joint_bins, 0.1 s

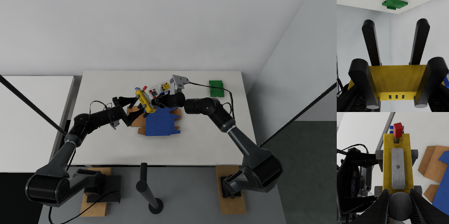R joints 31 82 -74 45 46 -4, 272 31 306, 25 78 -58, 40 -63 -67, 24. L joints -8 64 -37 90 -51 108, 273 118 272, 53 -81 -24, 84 55 0, 68. Camera -160 -27 1014, 48 1 -88, 3 -100 0

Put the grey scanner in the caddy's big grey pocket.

128 123 133 128 128 128 50 128 128 128 128 128 128 109
